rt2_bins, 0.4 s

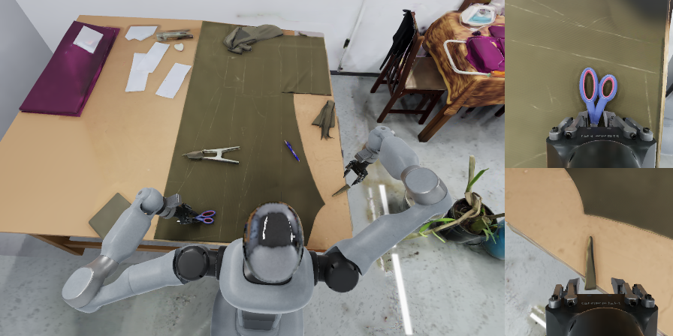R 474 -394 73, -13 17 -98, 82 58 0, 51. L 267 309 14, 13 -48 -87, -96 -27 1, 26. Camera -182 39 1267, 51 2 -86, 5 -100 1

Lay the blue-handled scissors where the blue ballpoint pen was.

0 128 120 127 127 127 133 129 128 128 128 128 128 128 255
